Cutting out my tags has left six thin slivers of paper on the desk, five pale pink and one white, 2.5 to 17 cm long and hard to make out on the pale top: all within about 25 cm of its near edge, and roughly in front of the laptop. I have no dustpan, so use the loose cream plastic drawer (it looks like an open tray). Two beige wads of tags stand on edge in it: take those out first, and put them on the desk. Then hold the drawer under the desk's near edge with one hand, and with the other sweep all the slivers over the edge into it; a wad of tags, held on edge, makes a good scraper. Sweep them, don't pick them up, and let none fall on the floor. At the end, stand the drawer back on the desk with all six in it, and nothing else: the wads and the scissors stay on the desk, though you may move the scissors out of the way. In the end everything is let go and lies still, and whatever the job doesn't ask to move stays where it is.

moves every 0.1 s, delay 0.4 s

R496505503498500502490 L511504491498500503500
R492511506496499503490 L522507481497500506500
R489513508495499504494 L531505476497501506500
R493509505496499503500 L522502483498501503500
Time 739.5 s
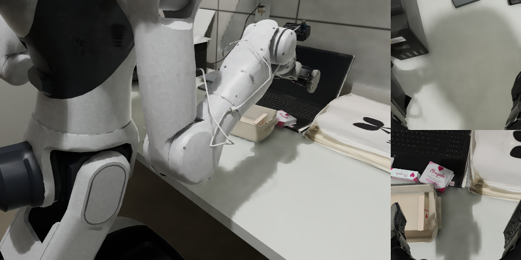C529 R571574457552554566578501438121e492572362 L450574546571558539549499413120e368561457

R493508506497499502490 L522502484497501503500
R491511507496499503490 L525507481496500506500
R488514509495499504493 L532505476497502506500e511506518
R493508506497499502500 L522502483498502503500e502502516
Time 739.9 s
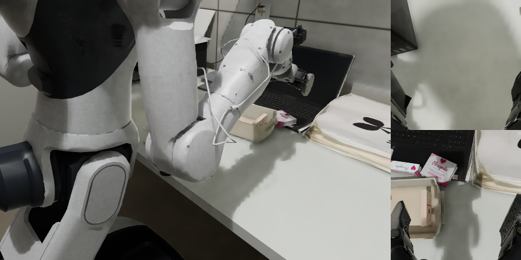C529 R569577459549560563579501438112e493572364 L457577540566565537549499413120e371562458

R492508506497499503490 L520503484498502504500
R491512506495499504490 L524507480497500507500
R489513509495499504494 L532506476496501507500
R493508506497500502500 L523503483497502503500e510503519
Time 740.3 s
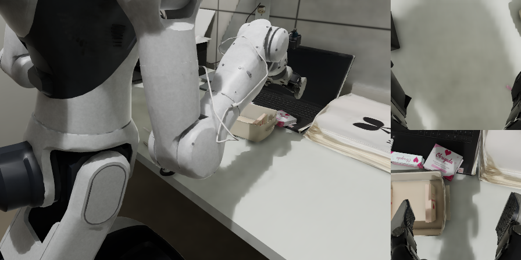C529 R566581461546565560579501439102e494573366 L466580533561572534549499413120e376564462

R492508506497499502490e509499502 L522503484498501503500e510502521
R490512507495499503490e511498503 L523507481497500507500
R489514508494499504494 L531507475496502507500
R494508505497499502500 L521503485498501503500
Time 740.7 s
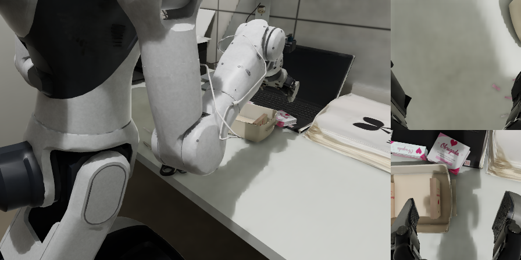C529 R562586463542571557580501440093e495573369 L476582524554578530549499413120e382566470

R493508506497499502490 L515506491499500505491e499479565
R490512507495499504490 L524509482495497504491e512473570
R488514509494499505494 L525509486497498505494
R489513509495499504489e510498508 L527510484495495503480
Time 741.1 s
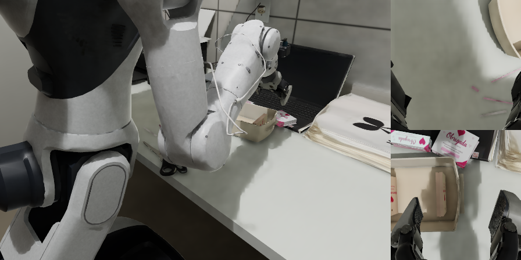C529 R559590465539576553580501440084e498573371 L484585517548584526550499413120e386565482

R488514509495499504490e511498507 L528511482493491501481e532497512
R490513507494498503494 L526511483493492500488
R494507504497499502500 L527512482492492500479
R498502502 L526512483491491500481
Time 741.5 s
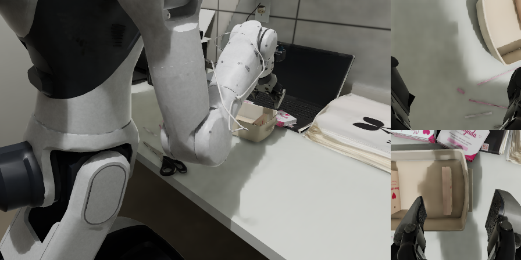C529 R556595468534581548580501441073e499573374 L493589511542588522554495416109e392558503

L524511484492492500488
L514507490495495500500
Re509498496 L511505492496496500481
Re511497495 L512505493496495500481
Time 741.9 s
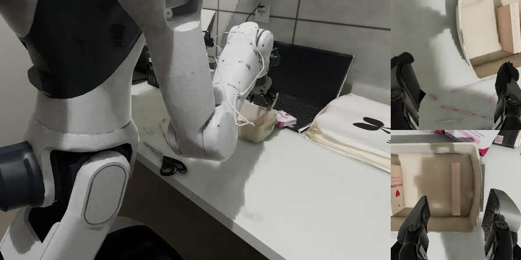C529 R553598470531585544581501442066e502572377 L505594503539591517566485426077e404558504

L513505492497495500488
L510504494497496500500e510507484
L508503494497498500500e508507483
L505504495497498500500
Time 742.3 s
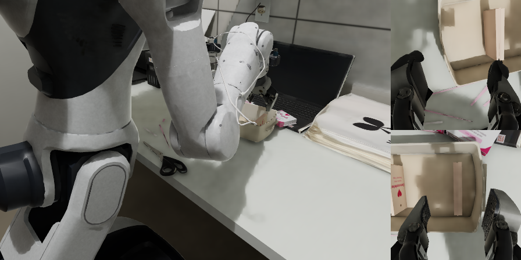C529 R552599470530585544581502441066e503572376 L509597499537592513571481432063e410560500

Re512496495 L504504496
Re513496494 L505503496499498500500
L505503496498497500500e505505487
L505503496498498500500e505505485
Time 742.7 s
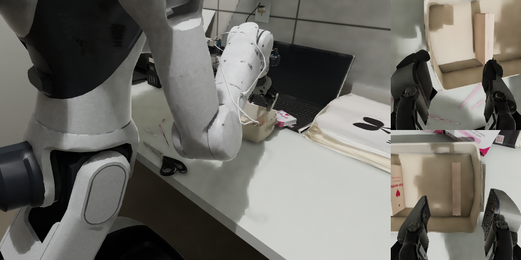C529 R552599470530585544581501442066e504571375 L513599497537592511574478436057e414561495

L503502496
Re510497497 L500501498
Re509497497
hold
